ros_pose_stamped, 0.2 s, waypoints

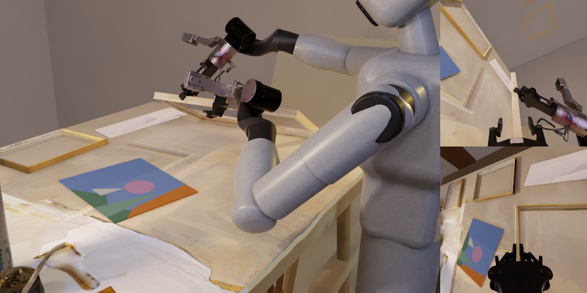R 697 -129 169, 53 42 -73, 9 -89 -45, 7. L 565 -85 182, 89 -40 -24, 4 -45 89, 58. Camera -213 993 512, 54 -78 -33, -82 -57 0
right_pose: {position: {x: 0.6968, y: -0.1285, z: 0.1687}, orientation: {x: -0.931, y: 0.021, z: -0.279, w: 0.235}}
right_gripper: {position: 0.0070}
left_pose: {position: {x: 0.5651, y: -0.0849, z: 0.1816}, orientation: {x: 0.735, y: 0.286, z: 0.432, w: 0.438}}
left_gripper: {position: 0.0583}

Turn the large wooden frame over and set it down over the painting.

right_pose: {position: {x: 0.6967, y: -0.1285, z: 0.1688}, orientation: {x: -0.931, y: 0.021, z: -0.279, w: 0.235}}
right_gripper: {position: 0.0000}
left_pose: {position: {x: 0.5659, y: -0.1113, z: 0.1696}, orientation: {x: 0.733, y: 0.295, z: 0.432, w: 0.434}}
left_gripper: {position: 0.0489}
